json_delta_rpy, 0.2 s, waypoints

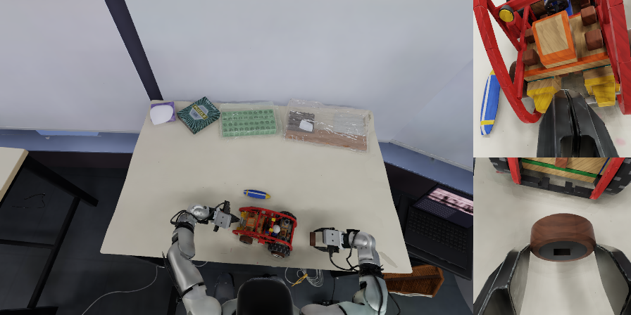R 255 -230 57, 14 71 -69, 99 -8 11, 51. L 314 71 66, -2 -85 -52, -90 24 -36, 0. Camera 71 60 1021, 48 2 -88, 4 -100 0

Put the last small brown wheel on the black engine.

{"right": {"position": {"x": -2.7, "y": 30.6, "z": -5.8}, "rotation": {"roll": 12.6, "pitch": 4.0, "yaw": -6.4}, "grip": 0.47}, "left": {"position": {"x": 2.4, "y": -0.6, "z": 2.9}, "rotation": {"roll": 0.0, "pitch": -0.5, "yaw": -0.1}}}
